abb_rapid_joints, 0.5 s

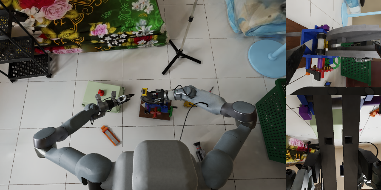R joints 7 49 -83 78 -122 -12 30, 477 6 246, 10 85 -52, -99 11 0, 52. L joints 20 -31 58 -80 -126 19 34, 474 121 256, 41 -86 -30, 1 -33 95, 100. Camera 59 51 1515, 32 0 -95, 0 -100 0
T_ROB_R: MoveAbsJ [7.2,49.4,-82.7,78.0,-121.5,-11.9,29.6], vmax, fine, tool0;
T_ROB_R: g_MoveTo 52.0;
T_ROB_L: MoveAbsJ [20.4,-30.7,58.4,-80.3,-126.1,19.4,33.5], vmax, fine, tool0;
T_ROB_L: g_MoveTo 100.3;

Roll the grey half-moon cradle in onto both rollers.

T_ROB_R: MoveAbsJ [8.6,49.4,-83.4,79.3,-122.0,-8.5,28.7], vmax, fine, tool0;
T_ROB_R: g_MoveTo 38.1;
T_ROB_L: g_MoveTo 100.6;
